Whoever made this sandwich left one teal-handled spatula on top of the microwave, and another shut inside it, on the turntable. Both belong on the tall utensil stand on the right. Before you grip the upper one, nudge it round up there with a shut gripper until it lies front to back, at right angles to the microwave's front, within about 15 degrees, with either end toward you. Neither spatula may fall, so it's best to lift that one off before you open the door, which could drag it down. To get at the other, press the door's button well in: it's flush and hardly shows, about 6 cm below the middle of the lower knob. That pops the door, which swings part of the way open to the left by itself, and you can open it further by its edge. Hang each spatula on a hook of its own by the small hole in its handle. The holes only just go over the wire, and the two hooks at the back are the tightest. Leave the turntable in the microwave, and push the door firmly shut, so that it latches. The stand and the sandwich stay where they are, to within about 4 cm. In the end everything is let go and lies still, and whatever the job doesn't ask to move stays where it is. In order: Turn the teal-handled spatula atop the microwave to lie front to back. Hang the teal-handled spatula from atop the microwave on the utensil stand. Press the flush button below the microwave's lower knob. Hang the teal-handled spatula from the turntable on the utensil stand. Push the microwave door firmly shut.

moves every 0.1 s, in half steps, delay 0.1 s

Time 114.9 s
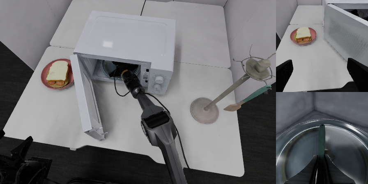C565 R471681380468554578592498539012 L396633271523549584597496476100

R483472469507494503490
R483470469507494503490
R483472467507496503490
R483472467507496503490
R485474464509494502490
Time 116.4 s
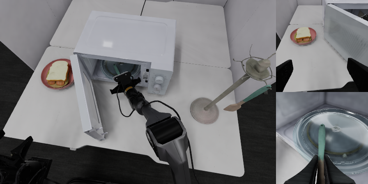C565 R474680355462552577589498545012 L396633271523549584597496476100

R503460436511494506490
R504454432514494507490
R506446429516494509490
R503444442518494509490
R504434448520494510490
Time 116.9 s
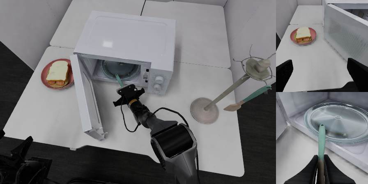C565 R479680338461552576589499546012 L396633271523549584597496476100

R509428445523496512490
R508426451523496512490
R518420456523500512490
R527416460523504512490
R536414458523508512490
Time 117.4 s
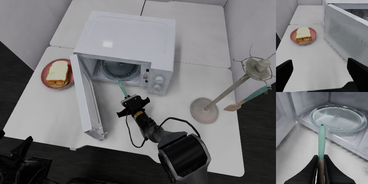C565 R484674325459547578588499547012 L396633271523549584597496476100

R522426479520508510490
R529426484520510510490
R537422480522512510490
R547416472525512511490
R535426483522510510490
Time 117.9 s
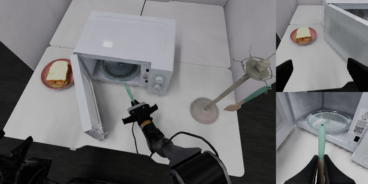C565 R493667315464542583591498541011 L396633271523549584597496476100

R538426484522512510490
R545422481524514509490
R556416474526516509490
R542428485524512509490
R553414479528516507490
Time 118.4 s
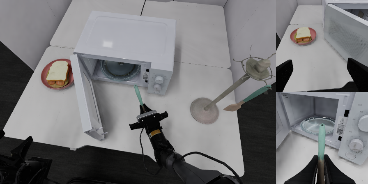C565 R503659308470535589595497532011 L396633271523549584597496476100

R571398469532522506490
R587376464537528503490
R591370467537530501490
R591368467537532501490
R591372467533532503490
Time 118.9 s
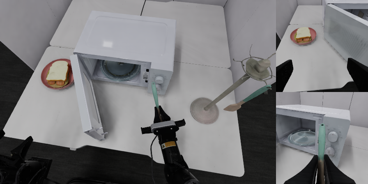C565 R519642300486519597599493516011 L396633271523549584597496476100

R591372465534532505490
R590372463532532508490
R594374460531534504490
R598374460531536502490
R592390461528534496490
